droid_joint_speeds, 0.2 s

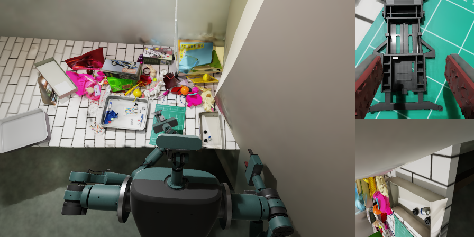R joints 99 -100 74 143 -20 -58 -88, 249 -414 174, 76 0 -65, -65 0 -76, 86. L joints -136 -131 130 -75 60 87 -64, 474 114 64, 49 23 -84, 43 -90 1, 43. Camera 46 1 1324, 34 1 -94, 6 -100 1

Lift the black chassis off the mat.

[0.00, 0.00, 0.00, 0.00, 0.00, 0.00, 0.00, 0.00, 0.00, 0.00, -0.02, 0.00, 0.03, 0.03, -0.01, 0.50]
